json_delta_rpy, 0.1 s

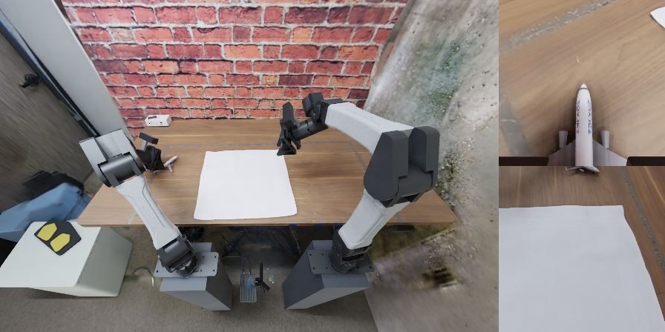R 358 -83 179, 17 78 -61, 98 -12 13, 46. L 424 471 17, 57 -40 -72, -54 -84 4, 13. Camera -152 39 633, 68 0 -73, -2 -100 -2

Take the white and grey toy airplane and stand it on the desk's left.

{"right": {"grip": 0.64}, "left": {"position": {"x": -0.1, "y": -0.1, "z": -0.7}, "rotation": {"roll": -0.2, "pitch": 0.4, "yaw": 0.0}, "grip": 0.00}}
